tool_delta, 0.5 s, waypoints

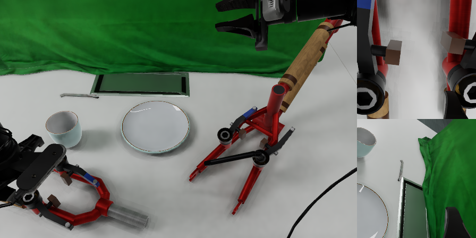R 92 231 470, -90 35 27, 1 -59 81, 34. L -271 455 218, -1 100 -5, -35 -5 -94, 34. Camera 536, 3 75 67, 100 -3 0

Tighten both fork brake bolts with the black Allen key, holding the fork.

R500500500500500500499 L617366456529506483501
